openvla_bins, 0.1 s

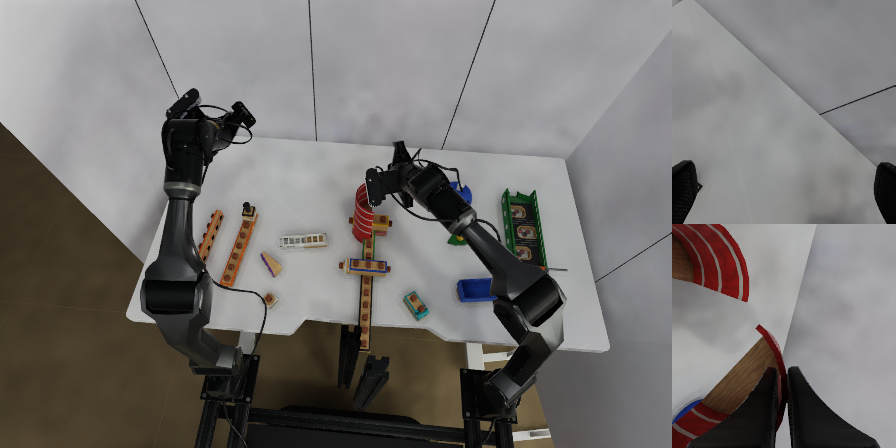R 133 -123 930, -14 -24 96, -19 -94 -27, 5. L -231 -198 874, 7 -24 97, 78 -60 -20, 99. Camera 993, 1 -49 -87

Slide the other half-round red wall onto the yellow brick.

131 130 132 111 120 159 0 128 128 128 128 128 128 255
